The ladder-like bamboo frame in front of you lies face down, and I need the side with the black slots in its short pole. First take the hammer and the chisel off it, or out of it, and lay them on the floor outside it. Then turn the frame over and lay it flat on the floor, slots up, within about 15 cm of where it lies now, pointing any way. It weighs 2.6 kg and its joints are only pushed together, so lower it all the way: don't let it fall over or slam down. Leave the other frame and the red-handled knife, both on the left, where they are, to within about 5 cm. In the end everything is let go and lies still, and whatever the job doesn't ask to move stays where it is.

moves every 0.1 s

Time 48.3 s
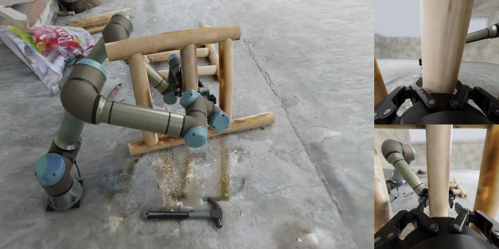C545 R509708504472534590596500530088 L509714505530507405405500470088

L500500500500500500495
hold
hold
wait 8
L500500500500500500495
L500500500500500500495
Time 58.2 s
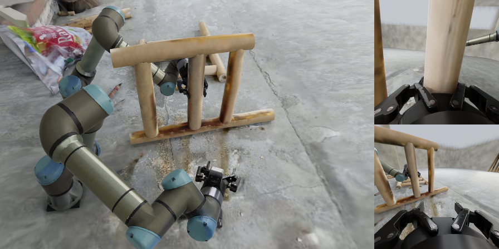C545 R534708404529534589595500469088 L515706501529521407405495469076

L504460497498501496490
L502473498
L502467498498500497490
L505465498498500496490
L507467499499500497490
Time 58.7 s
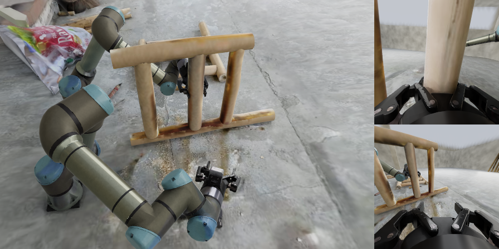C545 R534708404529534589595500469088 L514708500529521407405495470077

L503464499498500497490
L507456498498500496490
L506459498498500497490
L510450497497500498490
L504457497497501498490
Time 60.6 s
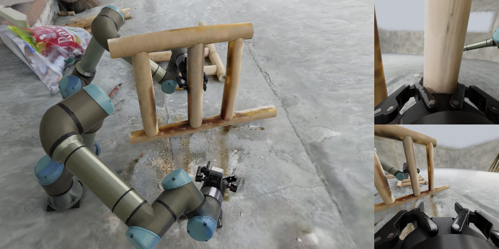C545 R534708404529534589595500469088 L514699501531515406405497468076

L498501504497499499490
L498502504497499499490
L498501504497499499490
L498502504497499498490
L497501504496499498490
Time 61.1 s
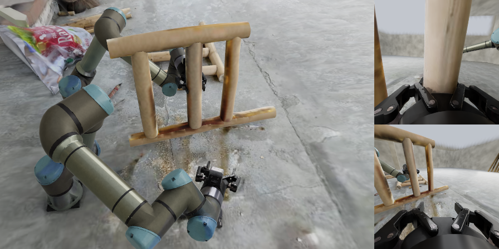C545 R534708404529534589595500469088 L513701502532510406406497467076

L497502504496499498490
L497501504496499499490
L498501504497498498490
L498501504497498498490
L499502504497498498490
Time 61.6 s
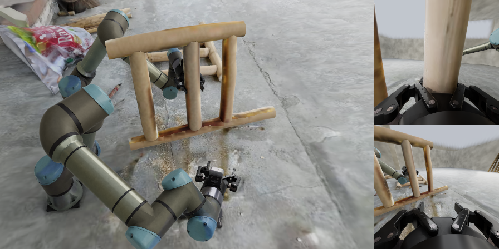C545 R534708404529534589595500469088 L511702503534505406406498466076

L499502503
L500501503
L500499503499499499490
L500500502
L500502501
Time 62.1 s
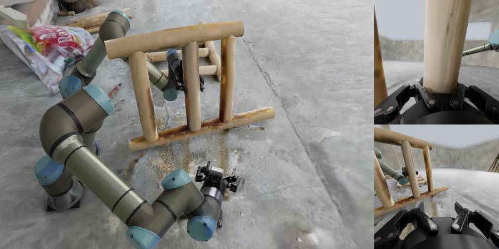C545 R534708404529534589595500469088 L511703504535503406406497465076

L501503501
L501503501
L501502501
L501501501
L501501501
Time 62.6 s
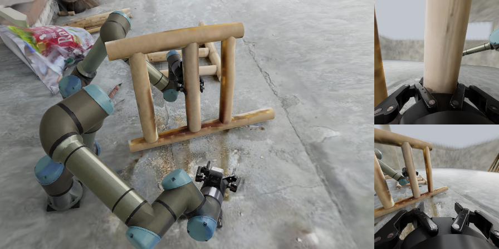C545 R534708404529534589595500469088 L511704504535503406406497465076

L501502501
L501502501
L500502501
hold
L500502501
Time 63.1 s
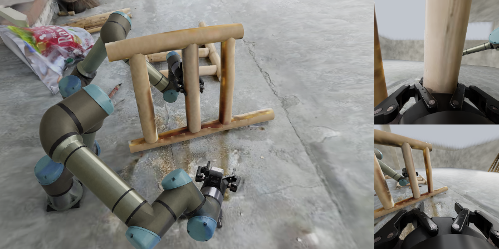C545 R534708404529534589595500469088 L511705504535503406406497465076

L501502501
L501502501
L501501501
L501501501
L501502501
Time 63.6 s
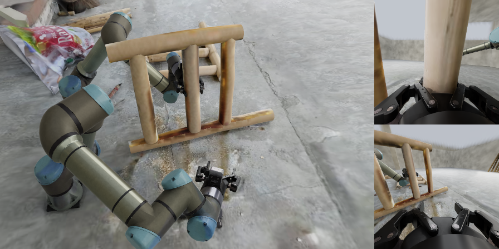C545 R534708404529534589595500469088 L511706504535503406406497465076

hold
hold
hold
hold
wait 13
L501499501499500499514
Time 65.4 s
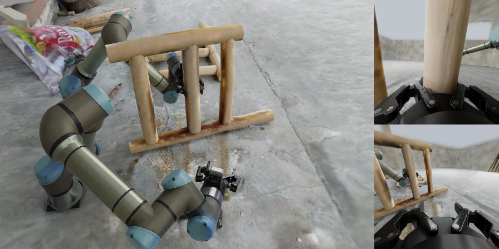C545 R534708404529534589595500469088 L511707504535503406406497465076

hold
L501499501500500499507
hold
L501502501
L501502501
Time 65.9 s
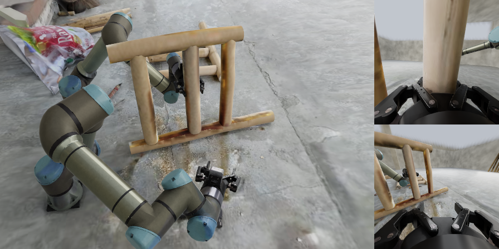C545 R534708404529534589595500469088 L511706504535502406406498465083

L501505500
L501507500502501501500
L501509499503501501500
L500509499504501501500
L500505499
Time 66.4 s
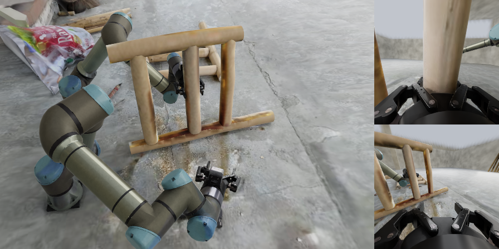C545 R534708404529534589595500469088 L511709504534505406406498466083

L500504499
L500504499501501500500
L500505499502501500500
L500507499
L501505500502500500500
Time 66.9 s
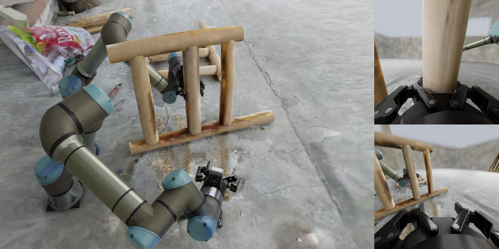C545 R534708404529534589595500469088 L511711504533507406406499467083

L501504500
L500505499502500501500
L500504499
L500504499502501500500
L501503499
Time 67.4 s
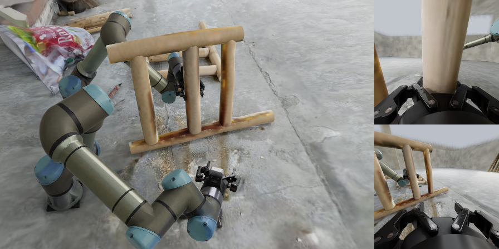C545 R534708404529534589595500469088 L511712504533510406406500467083

L500503499502501500500
L500502500
L500503500
L500503500501500500500
L500504499
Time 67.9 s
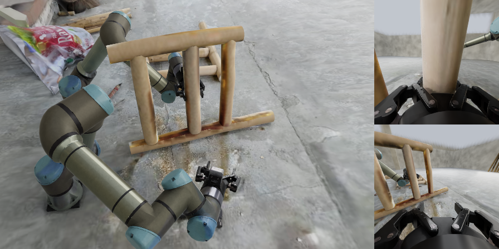C545 R534708404529534589595500469088 L511713504532511406405500467083

L500505499502500500500
L501503499
L500502500
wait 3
L500501500
L500502500
L500502500500500500495
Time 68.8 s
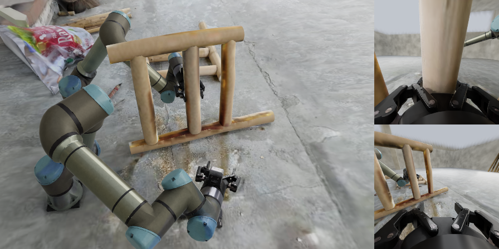C545 R534708404529534589595500469088 L511714503532513406405501467083

L500502500500500500495
L500502500500500501492
L501501500
L500502500500500501493
L500501499500501500495
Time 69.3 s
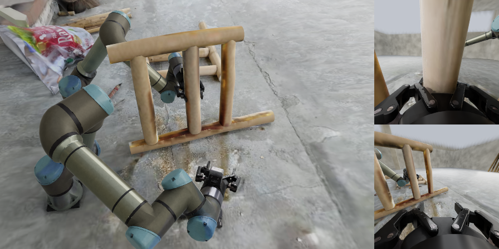C545 R534708404529534589595500469088 L511714504533513406406501467076

L500501499500501500489
L500501499500501500489
L500501500500500500460
L500501500500500500460
L500501500500500500460
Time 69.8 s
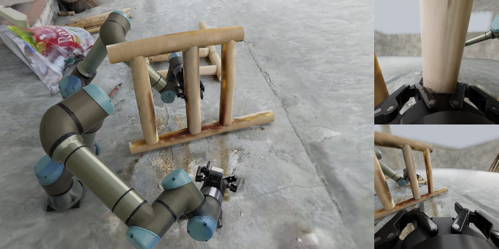C545 R534708404529534589595500469088 L511714503532513406405501468076

hold
L500500500
hold
L500499500
L500498500
L500496500
L500495500
L500492500
L500490500
L499487500
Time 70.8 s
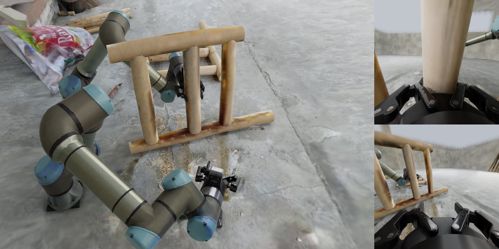C545 R534708404529534589595500469088 L511714503532513406405499468076

L499485500
L499483500
L500483500
L500483500
L500484500
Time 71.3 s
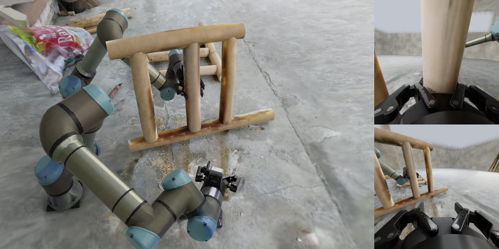C545 R534708404529534589595500469088 L511710503532513406405499468076

L500487500
L500490500
L500492500
L500492500
L500492500
L500492500
L500492500
L500492500
L500492500
L500492500
L500492500
L500492500
L500492500
L500492500
L500491500501500499490
L500489500502500499490
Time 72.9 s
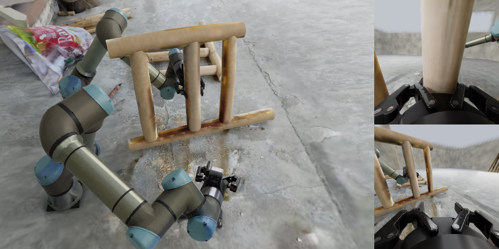C545 R534708404529534589595500469088 L511709503532514406405499468076

L500488500504500499490
L499488500504500499490
L499488500505500500490
L499488500505500500490
L499488500506500500490
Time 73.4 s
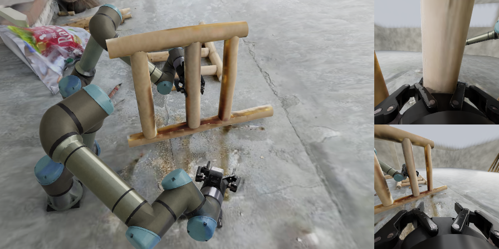C545 R534708404529534589595500469088 L511707503532522408405499467076

L499489501505501500490
L499489501505501500490
L499490501505501500490
L500489501506500500490
L499491500506501500490
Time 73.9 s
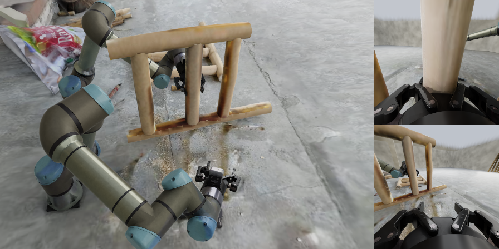C545 R534708404529534589595500469088 L511706504530530410405499468076

L499493501506501500490
L499493501506502500490
L499494501507501500490
L499494501507502500490
L499495501507502500490
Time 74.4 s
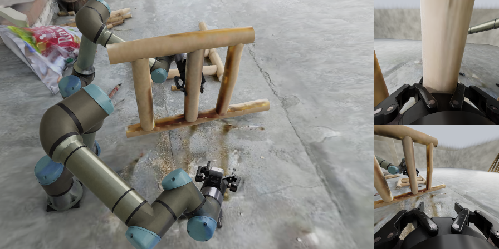C545 R534708404529534589595500469088 L511707504527542413405499470076

L499496501507502500490
L499496501507502500490
L499497501508502500490
L499497502508502501490
L499498502508502500490
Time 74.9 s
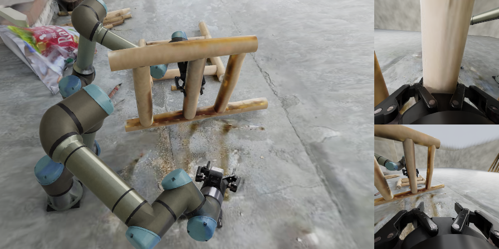C545 R534708404529534589595500469088 L510710505523554419404499472076

L499498503508503500490
L499500503509504500490
L499501503510504500490
L499503503511504500490
L499504503512504500490
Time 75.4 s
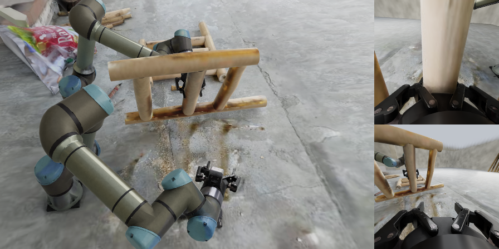C545 R534708404529534589595500469088 L509715507516567428403500478076

L499505504512504501490
L499506504511504501490
L500503503508503500490
L500504502508504499490
L501507503509504500490
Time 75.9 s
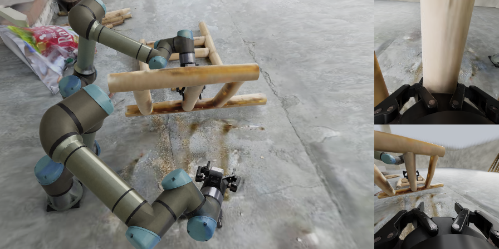C545 R534708404529534589595500469088 L508721509510578439401500483076

L501507503509504500490
L501508503509503500490
L500508503509503499490
L500510503509503500490
L501510503509503500490
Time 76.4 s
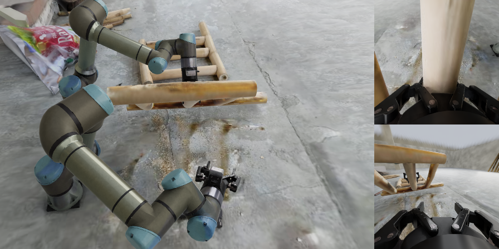C545 R534708404529534589595500469088 L507727511506586450401500488076

L501510503509503500490
L502510503509503499490
L501510503508503499490
L502510503508503499490
L501510503508503500490
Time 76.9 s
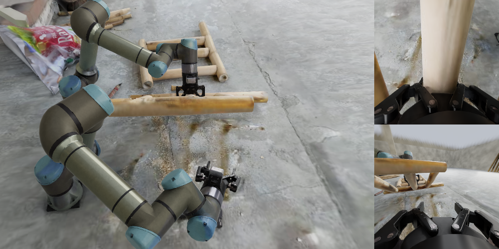C545 R534708404529534589595500469088 L507734513503593464400500493076

L502511503509502500490
L502511502508502499490
L502511502508502499490
L501511502508502499490
L501512502508502500490
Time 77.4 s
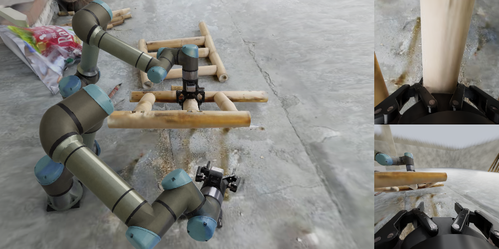C545 R534708404529534589595500469088 L506741514501597477400500496076

L502511502508501499490
L502513503507501500490
L502511502507501499490
L502512502507501499490
L502511501507501499490
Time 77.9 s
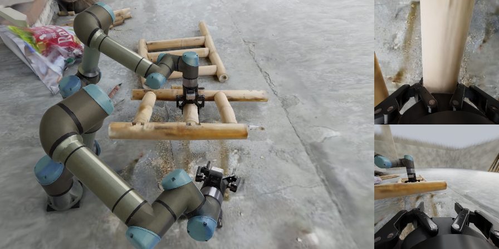C545 R534708404529534589595500469088 L506749515500599489400500497076

L502513501507500499490
L502512501506500499490
L502512501506500499490
L503512501505501499490
L502513501505500499490
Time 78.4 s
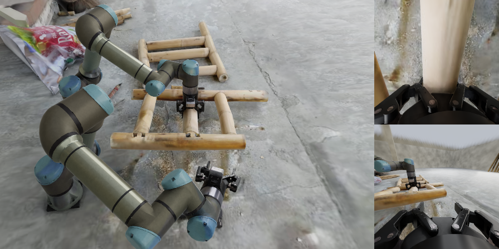C545 R534708404529534589595500469088 L506756516500600499400500498076

L502513501505500499490
L503513501506500499490
L503512501506500499490
L503511501506500499490
L502510501505500499490
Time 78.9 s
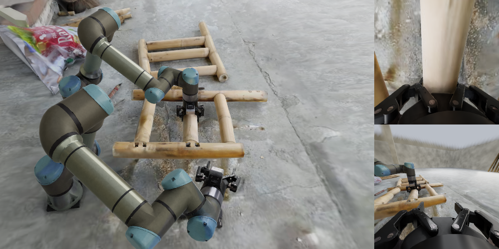C545 R534708404529534589595500469088 L506763517500600508400500498076

L502510500504500499490
L502508500503500499490
L503507500503500499490
L503505501504500499490
L503505501504500499490
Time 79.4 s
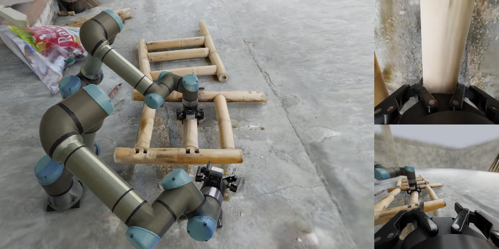C545 R534708404529534589595500469088 L506768517500599514400500498076

L502504501503500499490
L503504500502500500490
L503503500502500499490
L503501500
L503500500502500499490
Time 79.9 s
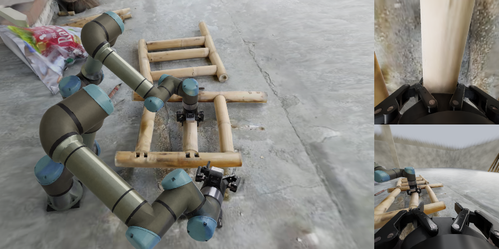C545 R534708404529534589595500469088 L506771518500598518400500498076

L502500500
L503501500502500499490
L503500499
L503500500502500499490
L502500500
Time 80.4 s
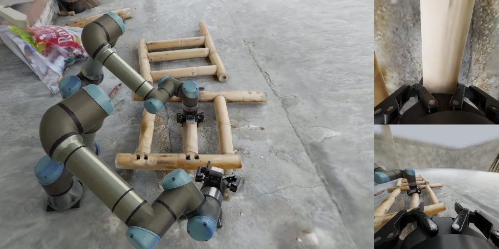C545 R534708404529534589595500469088 L506772518500598520400500498076

L503499500
L503499499501500499490
L503499499
L503498500
L503498500501501499490
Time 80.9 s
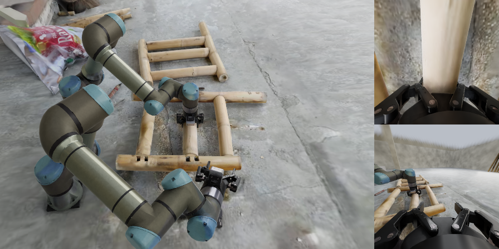C545 R534708404529534589595500469088 L506773518499598522400500498076

L503499500
L503500500502500499490
L503500500
L503499500
L504498500501501499490
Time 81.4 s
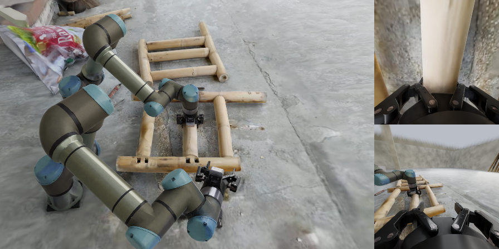C545 R534708404529534589595500469088 L506775518499597524400500498076

L504497499
L503497499
L503496499
L503496500
L503496500
L503496500
L503496500
L503496500
L503496500
L503496500
L503496500
L503496500
L503496500
L503499500
L503501500
L503503500
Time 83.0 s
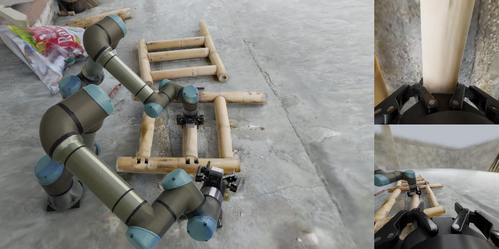C545 R534708404529534589595500469088 L506776518500597525400500499076

L502503500
L502503500
L502502500
L502501500
L502501500
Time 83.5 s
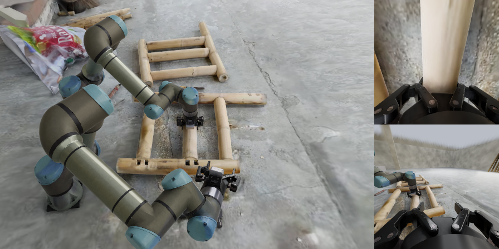C545 R534708404529534589595500469088 L506778518500597525400500499076

L502501500
L502502500
L502501500
L501502500
hold
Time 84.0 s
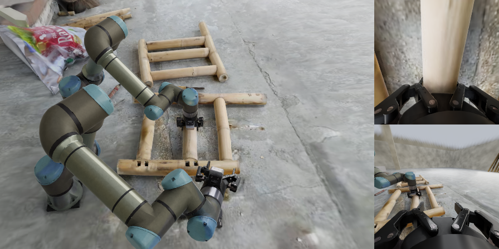C545 R534708404529534589595500469088 L506779518500597525400501499076

hold
L500500500
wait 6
L500499500
hold
L500499500500500500514
L500498500
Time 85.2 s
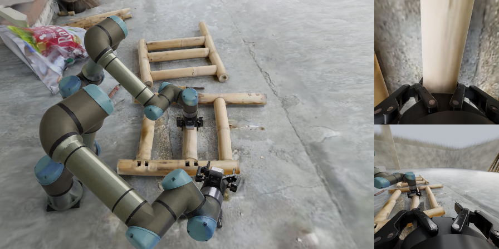C545 R534708404529534589595500469088 L506780518500597525400501499078

L500498500500500500512
L500498499500500500508
L501496499
L501495499
L501490498
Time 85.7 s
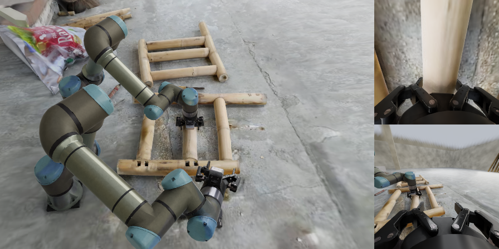C545 R534708404529534589595500469088 L506779518500597525400501499088

L500486497
L500483495
L500483495
L501483495
L501482496
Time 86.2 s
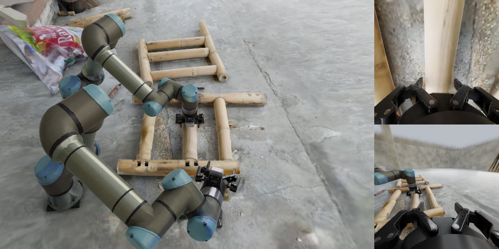C545 R534708404529534589595500469088 L506772516500597525400501499088

L501483496
L500483496
L500489497
L501494498
hold
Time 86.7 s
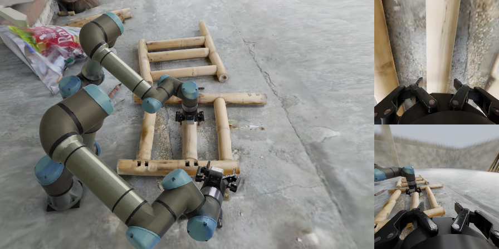C545 R534708404529534589595500469088 L506767515500597525400501499088

hold
hold
hold
L497488500
L488459500
L475420501
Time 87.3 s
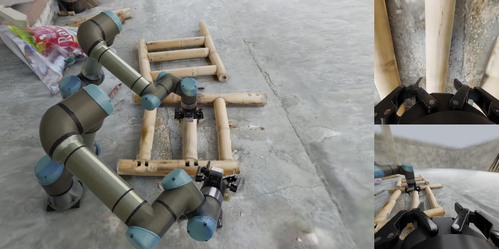C545 R534708404529534589595500469088 L503759515500597525400500499088

L463392505
L454387510
L453401513
L464433511
L483469506
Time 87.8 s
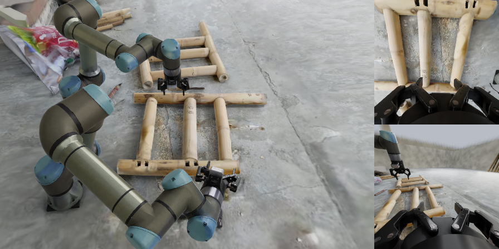C545 R534708404529534589595500469088 L485718519500597525400501499088

L496492502
hold
hold
hold
hold
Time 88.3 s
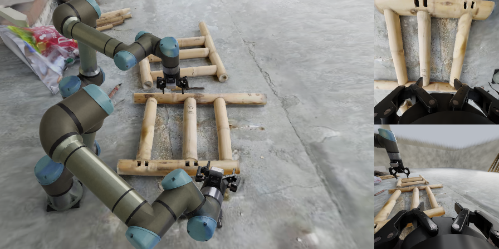C545 R534708404529534589595500469088 L485717519500597525400501499088

hold
hold
hold
hold
hold
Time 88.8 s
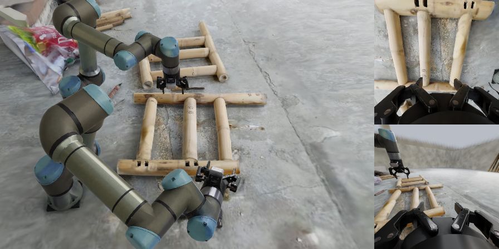C545 R534708404529534589595500469088 L485717519500597525400501499088

hold
hold
hold
hold
